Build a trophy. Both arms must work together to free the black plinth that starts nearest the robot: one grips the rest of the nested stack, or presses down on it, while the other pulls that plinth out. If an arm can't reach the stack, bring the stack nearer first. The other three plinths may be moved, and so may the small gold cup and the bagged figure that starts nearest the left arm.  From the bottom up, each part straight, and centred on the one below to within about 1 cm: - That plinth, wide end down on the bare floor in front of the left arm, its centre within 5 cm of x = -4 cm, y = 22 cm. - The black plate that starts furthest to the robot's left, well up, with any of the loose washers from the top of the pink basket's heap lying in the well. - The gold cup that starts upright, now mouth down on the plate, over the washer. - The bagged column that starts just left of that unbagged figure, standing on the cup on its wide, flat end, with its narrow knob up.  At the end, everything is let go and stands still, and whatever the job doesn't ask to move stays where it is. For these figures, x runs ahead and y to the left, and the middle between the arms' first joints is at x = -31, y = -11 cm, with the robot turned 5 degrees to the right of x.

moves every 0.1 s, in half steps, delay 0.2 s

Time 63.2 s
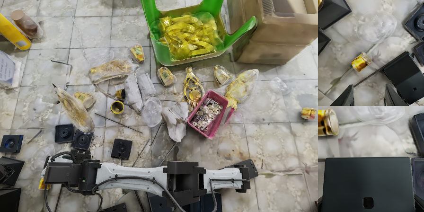C573 R414678245441580508513500599074 L380644240489599511569499573033

R511504498498500493490
R511504498
R508502496
R511498498
R516494497
R513500498
R514506497
R511508498
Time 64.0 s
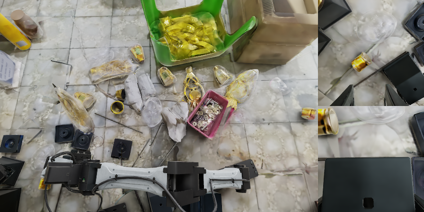C573 R414678244441581508513500599074 L380644240489599511569499573033

R511508498
R507506498
hold
hold
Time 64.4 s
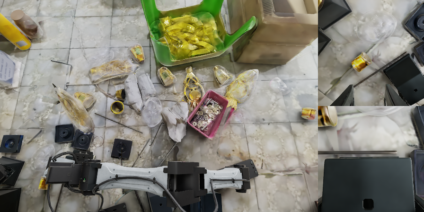C573 R416680244444582508513500599074 L380644240489599511569499573033

R495496502
R490496503
R491496501
R489494500
R487494500
R487494502
R487494502
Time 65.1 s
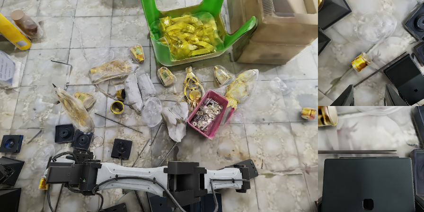C573 R416680244444583507513500599074 L380644240489599511569500573033

R487494502
R487496502
R485496501502502507490
R485496501502502507490
